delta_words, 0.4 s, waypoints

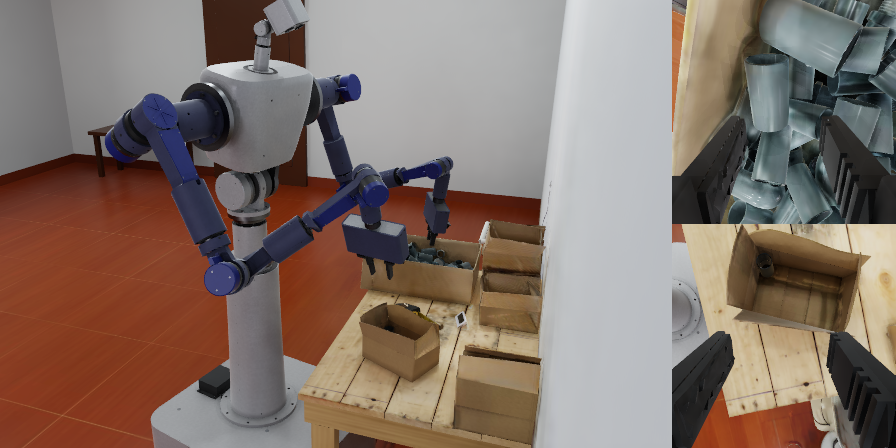R 111 610 1330, 18 94 30, 85 1 -53, 41. L 331 766 1943, -9 99 14, 10 15 -98, 32. Base. Head 17 63. Camera 893, 0 34 94, 100 0 0

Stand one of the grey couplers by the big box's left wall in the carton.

R right 0 close 1 L left 13 down 52 away 16 tipaway 1 close 1 B500500500
